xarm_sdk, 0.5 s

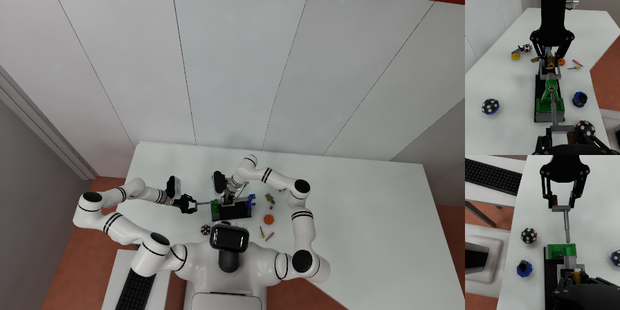R 330 43 186, -5 25 -97, 98 20 0, 17. L 289 194 162, 13 -63 -76, -98 -19 -1, 40. Camera -161 6 1423, 51 2 -86, 8 -100 3
right.set_servo_cartesian([329.6, 43.1, 185.8, 179.9, -14.7, 101.3])
right.set_gripper_position(230)
left.set_servo_cartesian([289.2, 194.0, 162.3, -179.3, -40.3, -79.3])
left.set_gripper_position(550)

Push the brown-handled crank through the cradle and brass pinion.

right.set_servo_cartesian([330.0, 43.9, 180.8, 180.9, -14.6, 100.6])
right.set_gripper_position(0)
left.set_servo_cartesian([291.4, 188.7, 162.9, -180.5, -40.0, -78.1])
left.set_gripper_position(0)
